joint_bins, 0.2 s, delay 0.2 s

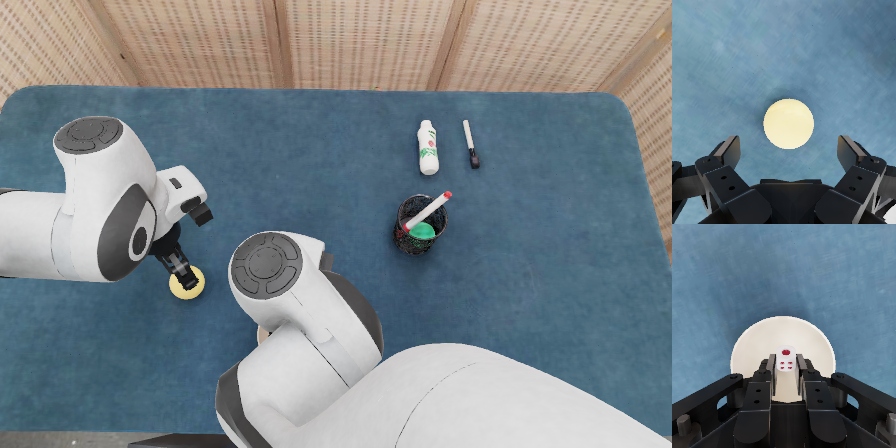R joints 49 0 -2 -153 0 153 13, 282 56 101, 0 0 -100, -18 -98 0, 16. L joints -7 -3 10 -156 1 143 2, 359 267 96, -17 0 -99, -70 -70 12, 85. Camera 173 -14 830, 36 2 -93, 8 -100 1

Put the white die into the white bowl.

128 141 129 129 129 140 128 0 129 141 126 127 123 142 132 255
